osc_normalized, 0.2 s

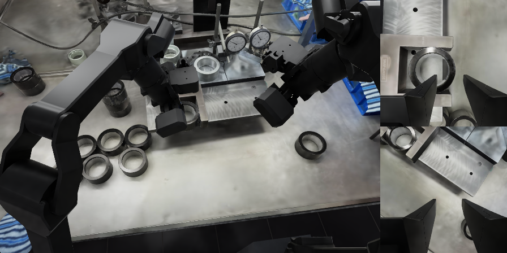R 315 -221 232, 35 19 -91, 61 -79 7, 33. L 356 -17 151, -1 -38 -92, -100 -5 3, 34. Camera 9 -8 632, 54 -5 -84, -11 -99 -1

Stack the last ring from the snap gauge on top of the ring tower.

[0.000, 0.000, 0.000, 0.000, 0.000, 0.000, 0.21, -0.007, -0.012, -0.045, -0.005, 0.002, -0.009, 0.21]
